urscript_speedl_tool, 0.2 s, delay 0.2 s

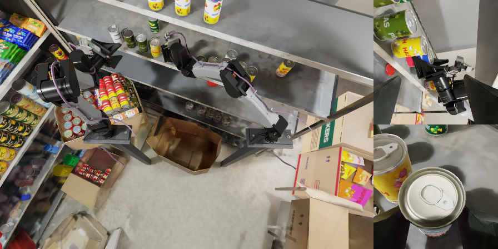R -89 837 729, -44 22 87, 89 -1 45, 57. L -320 728 627, 49 7 87, 25 -97 -7, 86. Camera 881, 2 95 33, 100 -2 0

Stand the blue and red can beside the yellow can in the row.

speedl(in_tool([0.002, -0.002, -0.003, -0.01, 0.00, 0.01]), a=5) # right
rq_move(205) # right
speedl(in_tool([0.000, 0.000, 0.000, 0.00, 0.00, 0.00]), a=5) # left
rq_move(0) # left
